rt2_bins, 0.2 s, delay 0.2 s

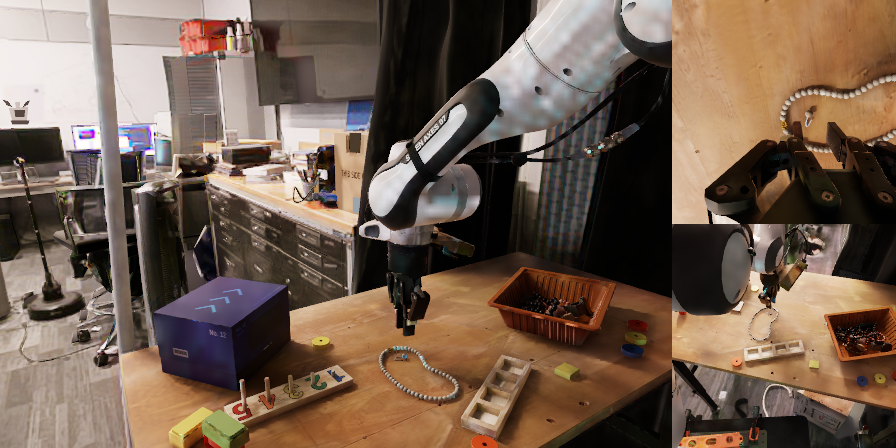R 597 -138 67, 0 3 -100, -89 45 1, 25. Camera 128 478 466, 70 -67 -25, -69 -72 -3

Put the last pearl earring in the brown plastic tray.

0 128 128 126 129 127 127 177
